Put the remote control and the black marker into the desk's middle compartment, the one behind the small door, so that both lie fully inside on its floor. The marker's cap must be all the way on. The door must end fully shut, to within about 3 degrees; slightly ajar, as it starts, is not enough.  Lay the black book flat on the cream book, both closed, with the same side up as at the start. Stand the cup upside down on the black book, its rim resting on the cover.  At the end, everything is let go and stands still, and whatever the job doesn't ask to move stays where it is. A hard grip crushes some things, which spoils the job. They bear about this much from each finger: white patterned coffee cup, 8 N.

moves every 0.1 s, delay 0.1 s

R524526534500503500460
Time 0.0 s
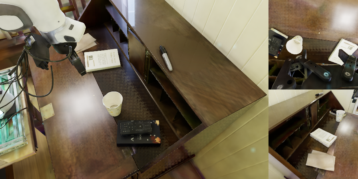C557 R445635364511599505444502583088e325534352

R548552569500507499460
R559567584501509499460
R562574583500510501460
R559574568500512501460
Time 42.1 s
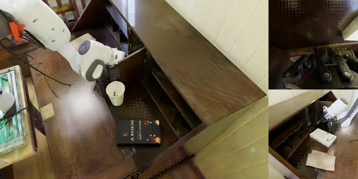C557 R498694419558573536459488590034e395574371

R504497501
R504498501
R508498503
R504492501498500499500
R500486499497501498500
R493489496493502498500
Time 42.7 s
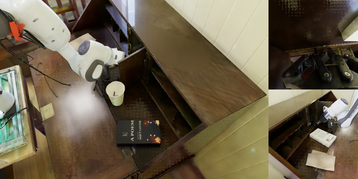C557 R498693419558573536459488590034e395574373

R485491492489503497500
R481492491488504496500
R477490491489503496500
R482489491494502498500
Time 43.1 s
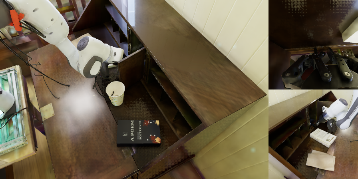C557 R497694420561574529461497592034e392572380

R489488489
R494488485499501499466
R496489483499501499466e495488490
R494490486499501499470
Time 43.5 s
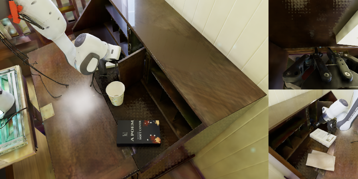C557 R495693420561575526461499592026e390571386

R493490490499500499479
R492490492500501499486
R492490492500501499486
R492491493500500499486
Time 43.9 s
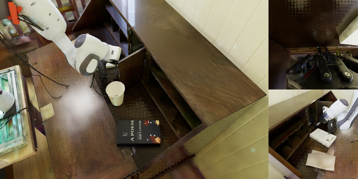C557 R496693419562574526461500592015e390571384

R493493494
R495496496
R498499498
hold
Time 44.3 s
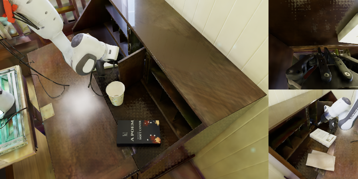C557 R493690417562574526461500592015e388568383

R502502501
R502502501
R503502501
R503502501
R503502501
R503502501
R503502501
R503502501
R503502501
R503502501
R503502501
R502501501
